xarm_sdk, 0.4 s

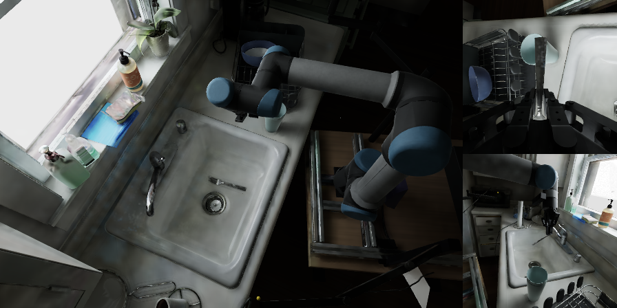R 466 -134 278, -27 -47 -84, 10 85 -51, 10. Camera 475 498 1142, 3 -45 -89, -100 -8 0
arm.set_servo_cartesian([465.5, -133.6, 278.4, -148.7, -10.7, 167.1])
arm.set_gripper_position(105)

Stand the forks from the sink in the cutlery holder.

arm.set_servo_cartesian([504.3, -255.1, 278.6, -141.3, 3.7, 149.9])
arm.set_gripper_position(0)
